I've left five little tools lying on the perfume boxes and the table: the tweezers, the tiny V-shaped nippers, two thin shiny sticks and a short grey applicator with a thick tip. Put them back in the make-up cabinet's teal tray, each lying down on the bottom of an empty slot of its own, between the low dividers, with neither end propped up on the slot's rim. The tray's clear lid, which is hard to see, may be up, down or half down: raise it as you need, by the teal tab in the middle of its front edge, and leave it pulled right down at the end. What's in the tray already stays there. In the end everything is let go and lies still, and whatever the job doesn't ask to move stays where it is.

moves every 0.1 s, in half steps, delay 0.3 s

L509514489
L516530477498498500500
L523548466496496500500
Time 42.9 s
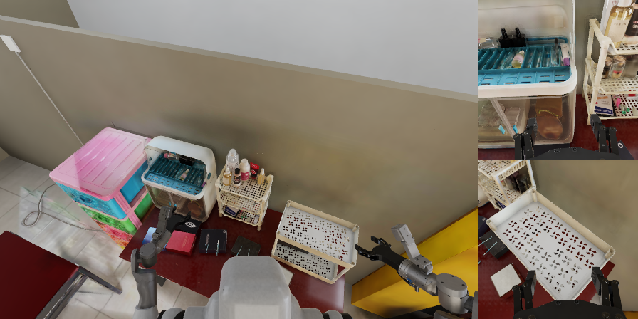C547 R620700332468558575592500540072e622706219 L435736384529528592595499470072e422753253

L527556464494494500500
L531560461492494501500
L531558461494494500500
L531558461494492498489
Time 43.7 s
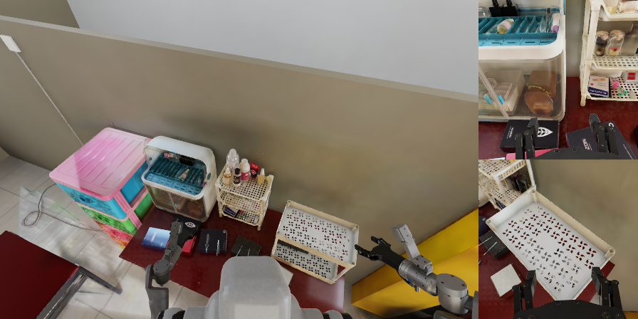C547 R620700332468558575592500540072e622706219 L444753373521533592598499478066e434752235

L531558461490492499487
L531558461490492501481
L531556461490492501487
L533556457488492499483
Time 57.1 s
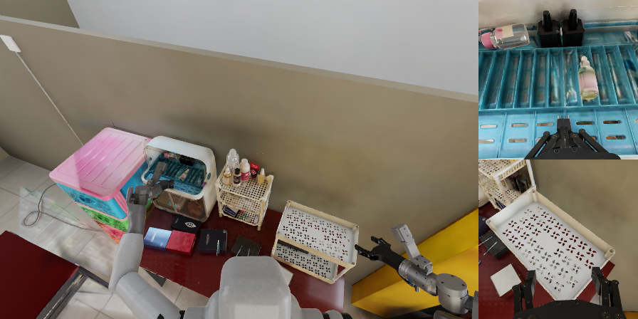C547 R620700332468558575592500540072e622706219 L411742433524559577596500470000e401717305

hold
L500506500
L500504500
hold
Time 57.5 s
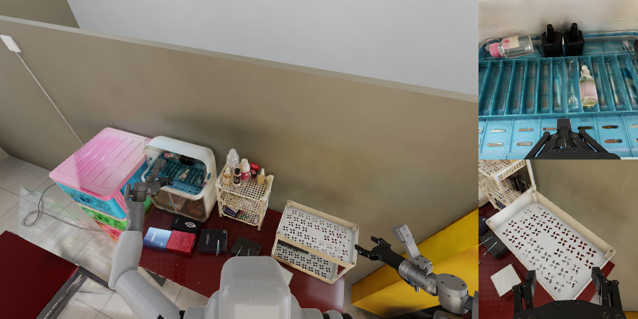C547 R620700332468558575592500540072e622706219 L411737434524559577596500470000e401715306

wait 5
L500502500500500500523
L500500500500500500523
L500500498500500500516
hold
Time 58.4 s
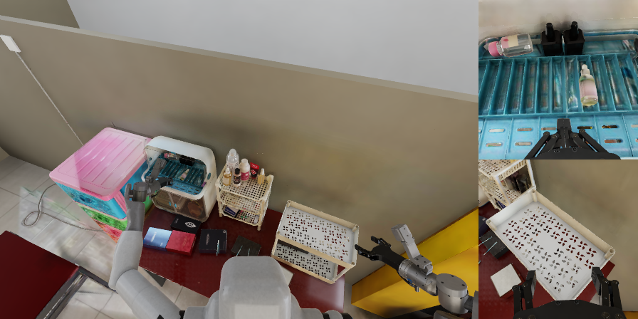C547 R620700332468558575592500540072e622706219 L411738434524559577596500470003e401715306

hold
hold
hold
hold
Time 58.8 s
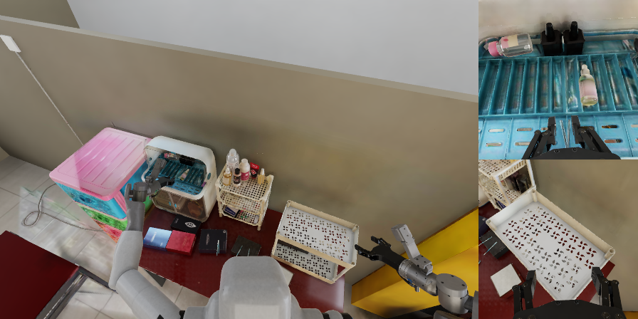C547 R620700332468558575592500540072e622706219 L411738434524559577596500470022e401715306

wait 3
L499512492496500502500
L499522484492500503500
L499520486492500503500
L499518492
L502518494496500502500
L500518494
L502512496
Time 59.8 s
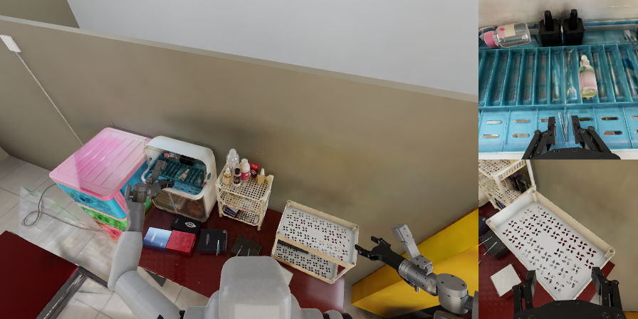C547 R620700332468558575592500540072e622706219 L411741432523563575596500471022e401715305

L500514496
L500512500
L500512500
L500510500
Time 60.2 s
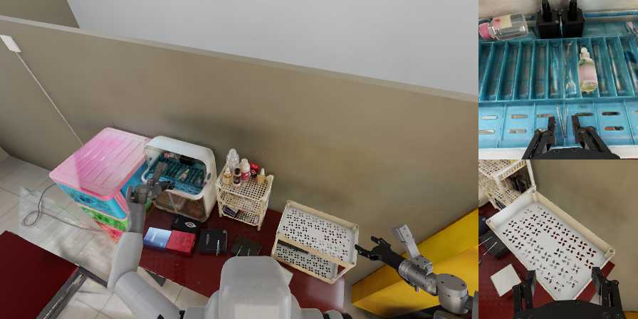C547 R620700332468558575592500540072e622706219 L411744430522564573596500471022e401716304

L500508500498500500495e496492500
L500506500498500500495e496492500
L498506500498500502495
L498506500498500500495
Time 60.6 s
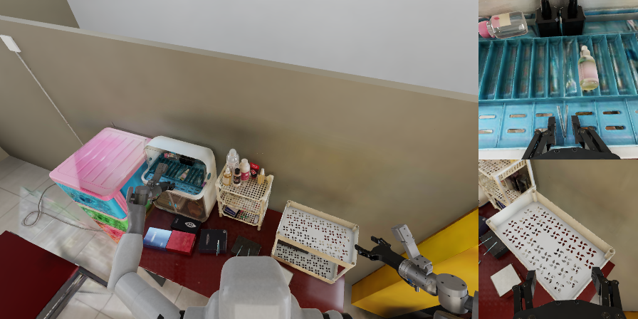C547 R620700332468558575592500540072e622706219 L411745431522564574596500471021e400716304

L498506498500500500495
L500506498500500500495
L500506498498500500495
L502506500498500500495
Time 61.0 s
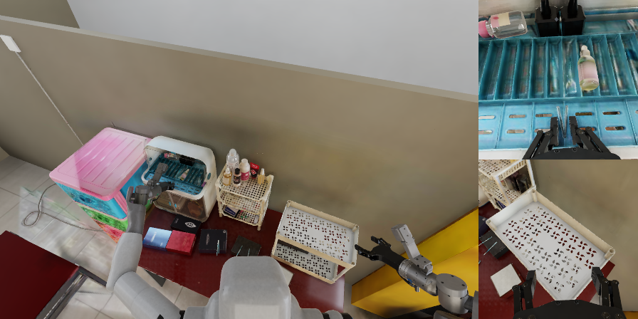C547 R620700332468558575592500540072e622706219 L411745431522564574596500471015e400715304

L502504500498500500495
L500504500498500500495
L500504500500500500495
L500504500500500500495
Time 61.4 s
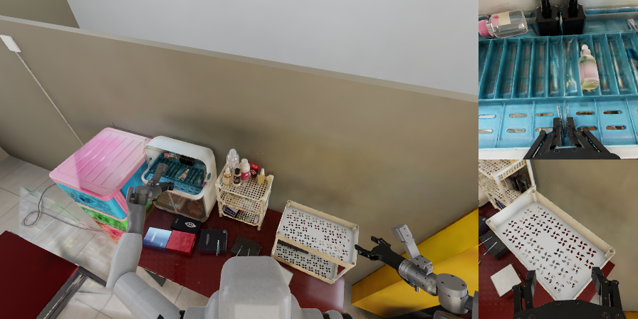C547 R620700332468558575592500540072e622706219 L411745431522564574596500471009e400715304

L500504498500500500508
L500504498
L500504500
L500504500
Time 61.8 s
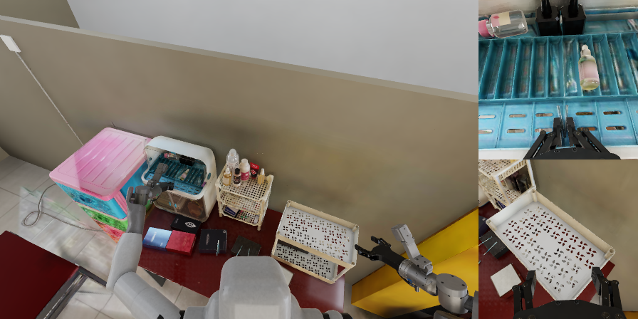C547 R620700332468558575592500540072e622706219 L411745431522564574596500471009e400715304

L502504500
hold
hold
L500504500
L500504500
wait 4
L500498500
L500492500
L500482500
L500472502
L499462508
L497460514
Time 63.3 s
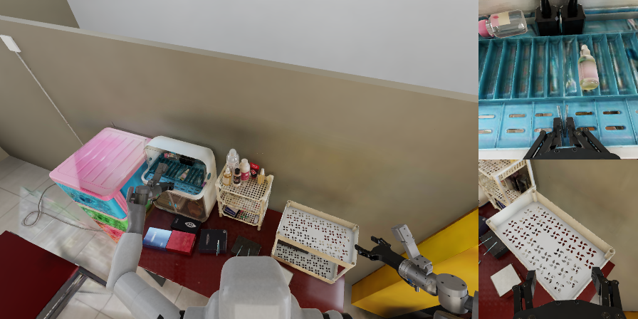C547 R620700332468558575592500540072e622706219 L411745431522564574596501471009e400715304

L497472510
L498484506
L498492502
L500492502
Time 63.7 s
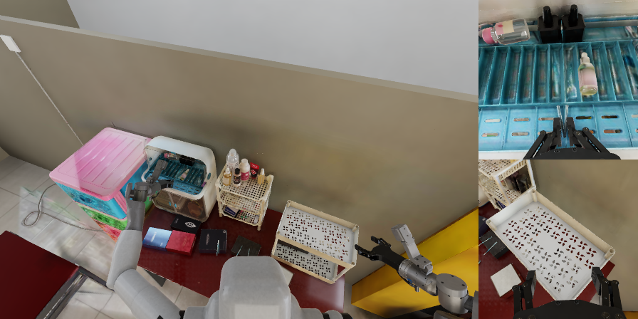C547 R620700332468558575592500540072e622706219 L411741432522565573596500471009e400713306

L500490502
L500490502
L500492502
L500492500
L500492500
L498492502
L500492502
L500492500
L500492500
L501488514
L504486528
L509484537504504500500
L507484538
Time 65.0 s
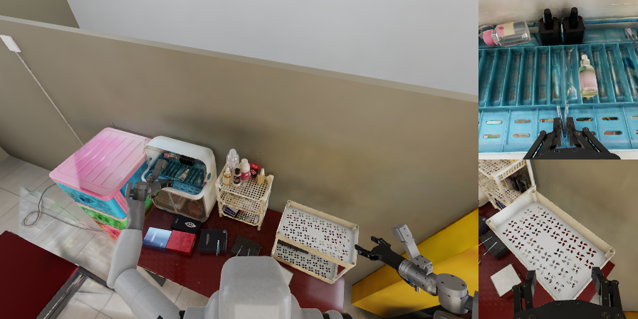C547 R620700332468558575592500540072e622706219 L411740432522565573596500471009e401713307

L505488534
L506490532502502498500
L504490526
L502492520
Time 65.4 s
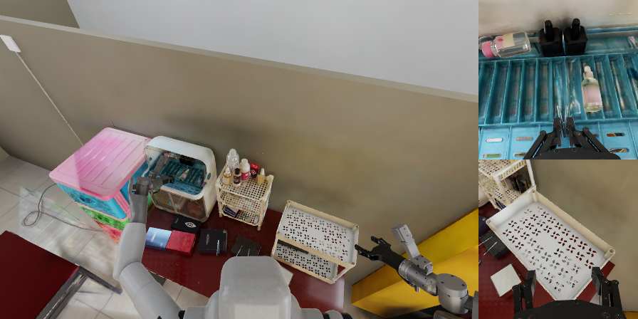C547 R620700332468558575592500540072e622706219 L412740439523564573595501469008e405710313

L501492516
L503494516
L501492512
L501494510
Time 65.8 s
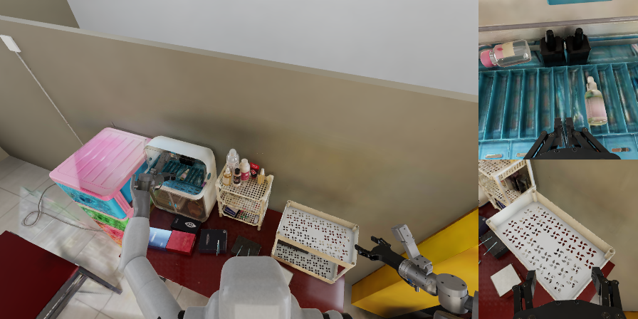C547 R620700332468558575592500540072e622706219 L413740443524564573595500468007e408708317

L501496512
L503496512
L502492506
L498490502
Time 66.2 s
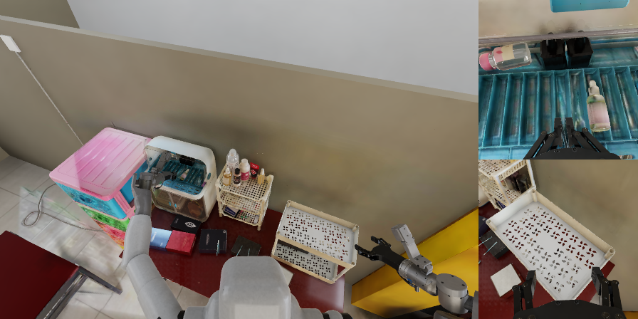C547 R620700332468558575592500540072e622706219 L413741445524564573595500468007e410707319

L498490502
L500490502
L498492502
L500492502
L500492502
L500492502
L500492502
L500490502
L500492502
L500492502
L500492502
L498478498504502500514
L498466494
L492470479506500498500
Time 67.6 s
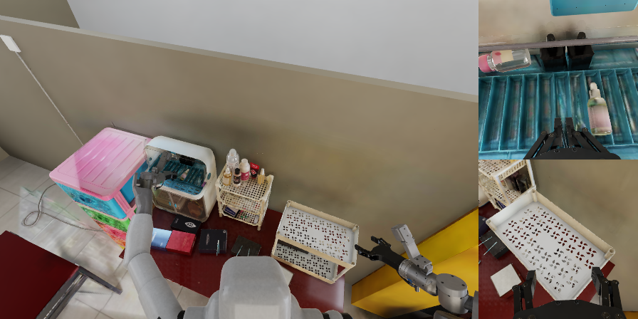C547 R620700332468558575592500540072e622706219 L413741446524564573595500468007e411707320

L494478470510502495495
L490492469508502497494
L492496475506500500504
L494494478506500500505
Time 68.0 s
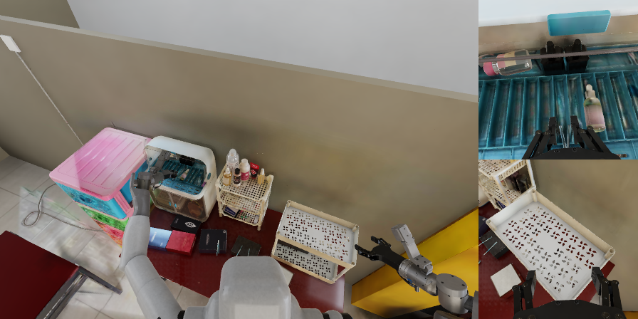C547 R620700332468558575592500540072e622706219 L413736444526561575595500467019e408707317

L495496482
L495496484504500498500
L497494486
L495496484504502500500
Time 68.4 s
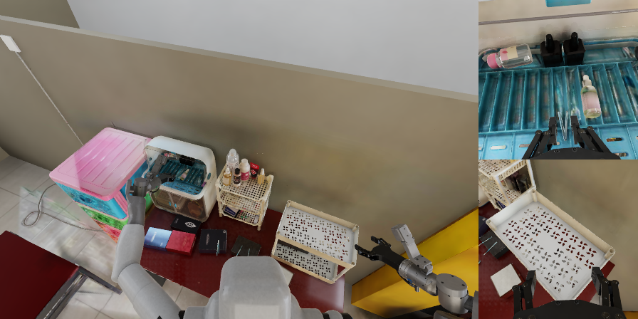C547 R620700332468558575592500540072e622706219 L412736439526558577594501467019e403711310

L495494488
L495494492
L500494498
L500494500
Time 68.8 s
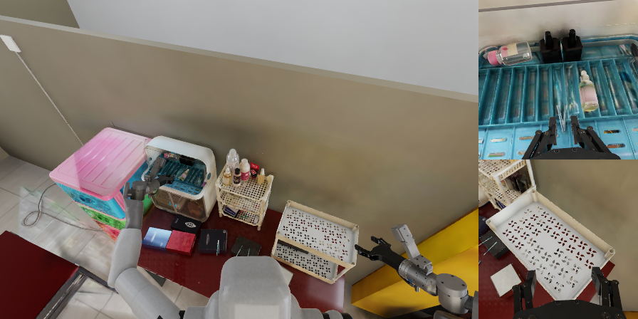C547 R620700332468558575592500540072e622706219 L411736436527557578594501467019e401712307

L500494500
L500494500
L500494500
L500494500
L500496500
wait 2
